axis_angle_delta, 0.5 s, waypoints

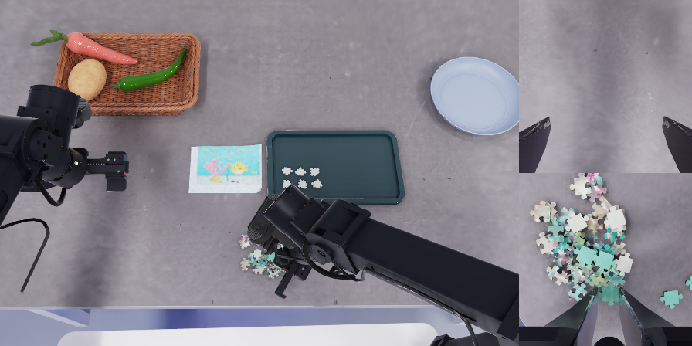R 206 -79 42, 15 17 -97, 85 -52 5, 16. L 312 264 139, 24 0 -97, -1 -100 0, 87. Camera -4 -3 848, 41 -2 -91, -3 -100 1

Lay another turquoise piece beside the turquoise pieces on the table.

right position: 2.9 -4.6 -0.5; rotation: -0.68 0.54 0.50 11.6; gripper: 1.5
left position: 0.0 0.1 0.1; rotation: -0.23 0.93 -0.29 0.9; gripper: 8.8
